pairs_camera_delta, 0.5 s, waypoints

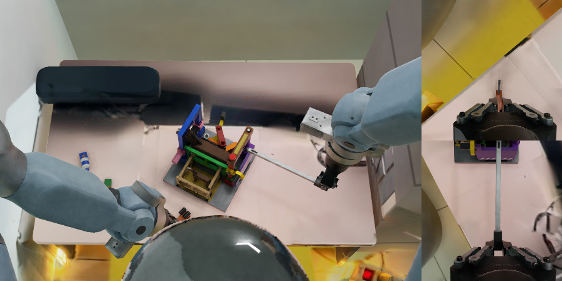R 242 94 1141, -1 44 90, 47 -79 39, 14. L -80 189 1237, 23 19 95, -73 -61 30, 10. Camera 1215, 0 -43 -90

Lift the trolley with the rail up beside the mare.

R: position x=+0 y=+0 z=+0 grip=-14 | L: position x=+19 y=-53 z=-45 rotation rx=+0.7 ry=+0.8 rz=+0.5 grip=-10
